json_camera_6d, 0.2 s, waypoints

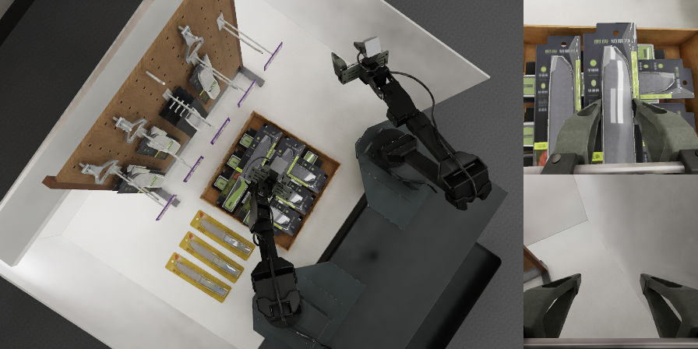R 247 -362 1184, -41 -69 60, 89 -44 12, 69. L 55 -7 1337, 33 -38 86, 85 52 -10, 38. Camera 1436, 0 -5 -100
{"right": {"position": [0.247, -0.362, 1.184], "rotation": [-0.181, -0.579, -0.795, 0.892, -0.438, 0.115], "gripper": 0.069}, "left": {"position": [0.055, -0.007, 1.337], "rotation": [0.407, -0.767, -0.497, 0.852, 0.515, -0.097], "gripper": 0.038}}

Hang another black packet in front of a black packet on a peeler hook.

{"right": {"position": [0.247, -0.362, 1.184], "rotation": [-0.180, -0.579, -0.795, 0.892, -0.438, 0.116], "gripper": 0.069}, "left": {"position": [0.046, -0.013, 1.320], "rotation": [0.370, -0.778, -0.508, 0.888, 0.456, -0.051], "gripper": 0.000}}
